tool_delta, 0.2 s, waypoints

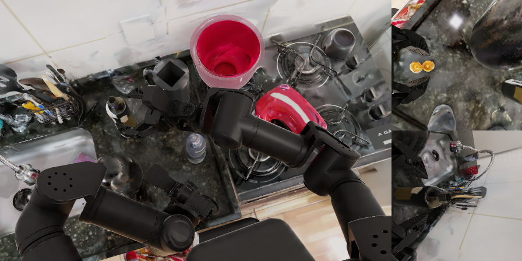R -213 868 330, -86 44 26, 29 0 96, 82. L -55 1023 104, -19 97 15, 61 0 79, 54. Camera 1170, 0 95 30, 100 0 0

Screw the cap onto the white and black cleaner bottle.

R500502504500500500501 L498499505500500500499
